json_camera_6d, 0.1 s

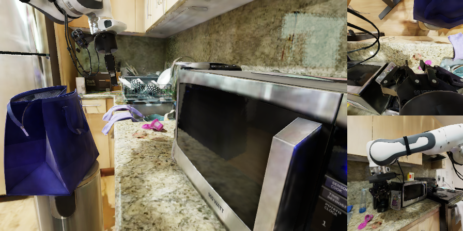R -218 -121 696, 17 98 12, -28 -7 96, 45. Camera 307, 4 -96 -27
{"arm": {"position": [-0.218, -0.121, 0.696], "rotation": [-0.946, 0.199, -0.258, -0.276, -0.071, 0.958], "gripper": 0.045}}

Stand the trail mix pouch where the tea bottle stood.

{"arm": {"position": [-0.139, -0.109, 0.660], "rotation": [-0.859, 0.306, -0.411, -0.423, 0.028, 0.906], "gripper": 0.050}}
